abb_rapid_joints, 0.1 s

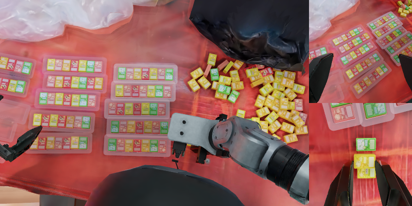R joints -67 -31 84 8 29 38 29, 219 -25 27, -2 33 -94, 100 4 -1, 23. L joints 18 18 57 -39 -4 46 -78, 152 276 180, 74 -32 -59, -35 -93 5, 82. Camera 103 27 799, 21 6 -98, 29 -96 0
T_ROB_R: MoveAbsJ [-67.1,-31.4,84.2,7.6,29.4,38.5,28.8], vmax, fine, tool0;
T_ROB_R: g_MoveTo 23.4;
T_ROB_L: MoveAbsJ [18.2,18.4,57.2,-39.0,-3.7,45.5,-77.5], vmax, fine, tool0;
T_ROB_L: g_MoveTo 81.8;

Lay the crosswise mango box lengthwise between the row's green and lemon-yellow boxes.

T_ROB_R: MoveAbsJ [-66.7,-30.4,84.6,11.7,28.4,35.1,30.1], vmax, fine, tool0;
T_ROB_R: g_MoveTo 13.1;
